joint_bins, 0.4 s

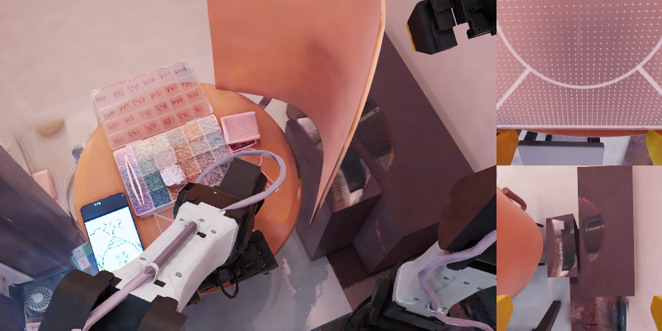R joints -41 91 109 -88 -17 -35, 274 -353 301, 45 1 -89, -3 -100 -3, 94. L joints -45 91 46 -47 2 -46, 162 14 13, -4 1 -100, 2 -100 -1, 90. Camera -24 55 785, 41 -17 -90, -39 -92 0

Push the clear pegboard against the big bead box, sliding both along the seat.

128 128 128 128 128 128 255 130 130 130 129 128 130 244
